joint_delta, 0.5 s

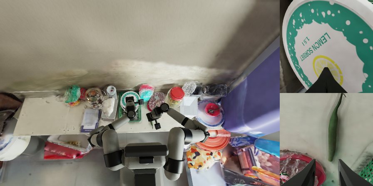R joints -21 49 -45 -122 -70 -57 -72, 337 -98 85, 13 0 -99, -30 95 -4, 29. L joints -16 33 -54 -118 -66 63 -56, 482 85 117, 58 4 -81, -81 -7 -58, 0. Camera -90 35 1350, 46 -3 -89, -4 -100 1

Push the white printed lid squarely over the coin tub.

R496512510487525498485501 L507514484482491513501500
